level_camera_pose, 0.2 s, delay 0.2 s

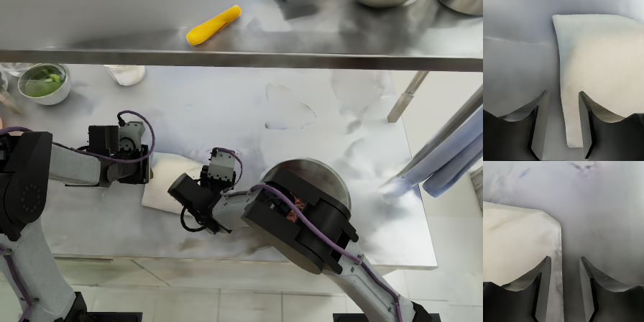R -74 813 365, 8 58 81, 98 10 -17, 33. L -283 807 403, 20 80 56, 98 -12 -16, 34. Camera 843, -1 88 48, 100 1 0
R482703341508558581598510483033 L429702351520580556598488484034

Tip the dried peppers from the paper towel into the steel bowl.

R482689339507558581598511484042 L428689349519581556598488484042
